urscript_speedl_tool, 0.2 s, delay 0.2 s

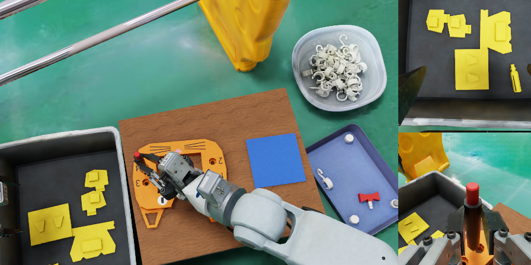R -123 909 283, -77 41 50, 54 -1 84, 18. L -387 985 197, 44 89 10, 22 0 -98, 101. Camera 1193, 0 94 35, 100 0 0

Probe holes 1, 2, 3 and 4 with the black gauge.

speedl(in_tool([-0.001, 0.015, 0.017, 0.01, 0.00, 0.00]), a=5) # right
rq_move(248) # right
speedl(in_tool([0.000, 0.000, 0.000, 0.00, 0.00, 0.00]), a=5) # left
rq_move(0) # left
